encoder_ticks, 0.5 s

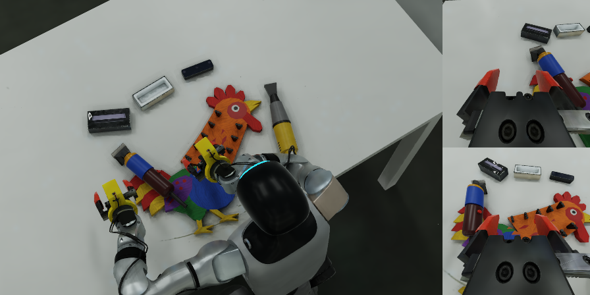R joints -47 -9 43 -21 84 41 -90, 304 24 90, 82 12 -56, 16 -99 2, 64. L joints -45 101 -62 -21 -100 4 19, 329 249 91, 84 -6 -54, -7 -100 0, 66. Camera -291 317 1672, 33 -21 -92, -53 -85 0
1514,1943,2532,1810,3007,2516,1021,64,1534,3196,1341,1804,912,2091,2261,66

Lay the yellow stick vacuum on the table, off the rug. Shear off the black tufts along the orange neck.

1621,1801,2457,1660,3034,2532,1031,65,1519,3136,1348,1699,886,2084,2467,66
